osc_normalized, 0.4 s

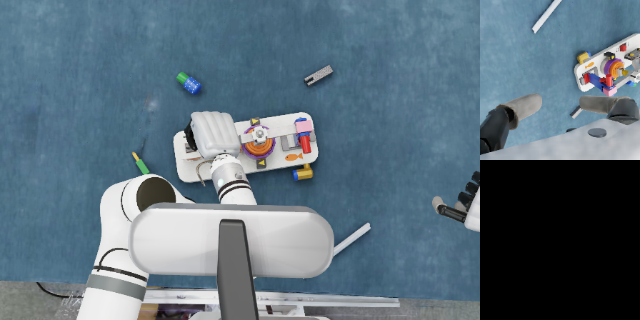R 257 -305 289, 10 42 -90, 14 89 44, 37, tips -2 91 129, -16 123 152, -14 79 81, -30 80 71, -46 83 61. L 385 98 119, 1 2 -100, 98 18 2, 24, tips -1 92 122, 20 116 146, 18 80 82, 34 81 71, 54 79 71. Camera 199 41 1120, 15 0 -99, 1 -100 0

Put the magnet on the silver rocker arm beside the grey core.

[0.000, 0.000, 0.000, 0.000, 0.000, 0.000, 0.18, 0.000, 0.000, 0.000, 0.000, 0.000, 0.000, 0.000, 0.000, 0.000, 0.000, 0.000, 0.000, 0.000, 0.000, 0.000, 0.003, 0.003, -0.045, 0.000, 0.000, 0.000, 1.00, 0.000, 0.000, 0.000, 0.000, 0.000, 0.000, 0.000, 0.000, 0.000, 0.000, 0.000, 0.000, 0.000, 0.000, 0.000]
